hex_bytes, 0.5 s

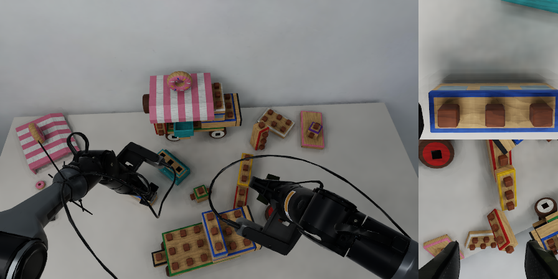R 134 584 248, -7 84 53, -91 -28 32, 45. L -189 749 334, 13 97 22, 88 -1 -48, 99. Camera 800, 0 84 54, 100 0 0

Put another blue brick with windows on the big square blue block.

8008008008008008008AD80A8217F79548107DE000
